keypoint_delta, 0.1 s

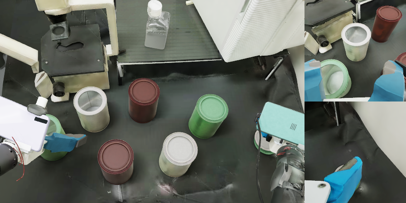R 433 754 340, 34 60 72, 90 0 -43, 93. L -205 715 295, 30 70 65, 91 1 -42, 94. Camera 923, 6 88 48, 100 -7 0

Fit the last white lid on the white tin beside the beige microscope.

R518534506503503501507504488 L496503510501504494492505496
